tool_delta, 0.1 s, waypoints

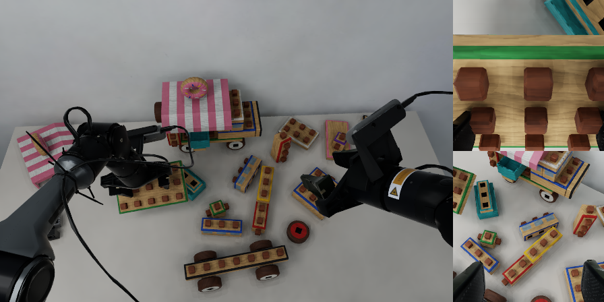R 151 458 258, -42 68 60, 81 -2 59, 61. L -175 685 342, 14 99 9, 98 -15 14, 77. Camera 800, 0 84 54, 100 0 0

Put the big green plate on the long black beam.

R500499500500500500501 L500513483502504517459
